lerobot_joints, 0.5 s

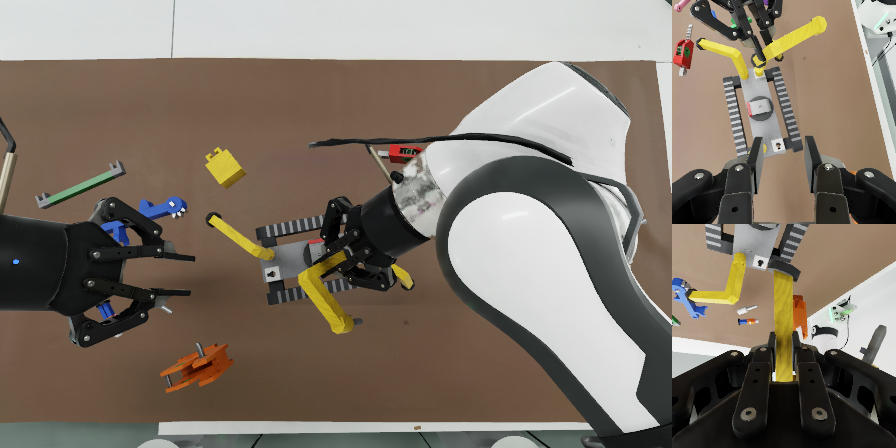R joints 13 12 13 -99 44 101 73, 460 12 264, -38 61 -70, -86 -51 2, 17. L joints -24 -16 7 -114 -35 99 87, 451 174 360, -10 -60 -79, -100 8 6, 34. Camera 462 0 748, 11 0 -99, 0 -100 0
{"right_j1.pos": 12.7, "right_j2.pos": 11.5, "right_j3.pos": 12.9, "right_j4.pos": -98.9, "right_j5.pos": 44.3, "right_j6.pos": 100.6, "right_j7.pos": 73.4, "right_grip.pos": 19, "left_j1.pos": -23.8, "left_j2.pos": -15.9, "left_j3.pos": 7.4, "left_j4.pos": -114.0, "left_j5.pos": -35.4, "left_j6.pos": 99.3, "left_j7.pos": 87.0, "left_grip.pos": 39}

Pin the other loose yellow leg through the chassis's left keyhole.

{"right_j1.pos": 12.7, "right_j2.pos": 12.3, "right_j3.pos": 13.0, "right_j4.pos": -98.0, "right_j5.pos": 44.2, "right_j6.pos": 100.4, "right_j7.pos": 73.3, "right_grip.pos": 0, "left_j1.pos": -27.0, "left_j2.pos": -9.2, "left_j3.pos": 8.5, "left_j4.pos": -106.6, "left_j5.pos": -38.3, "left_j6.pos": 95.2, "left_j7.pos": 111.1, "left_grip.pos": 39}
